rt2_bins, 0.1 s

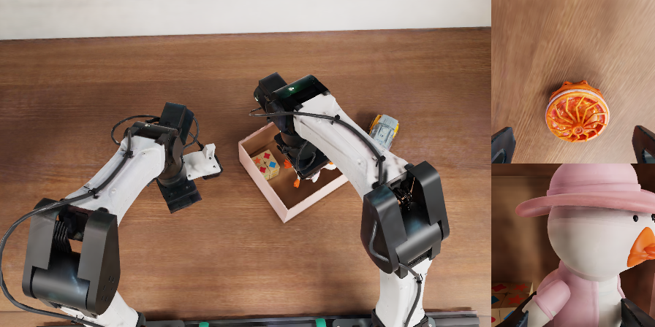R 332 -107 107, -3 -21 -98, -85 -50 14, 47. L 303 165 58, 0 0 -100, -91 -41 -1, 78. Camera 20 16 901, 37 0 -93, -3 -100 -1

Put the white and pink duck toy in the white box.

0 128 128 117 128 128 129 162 128 128 121 128 128 128 54
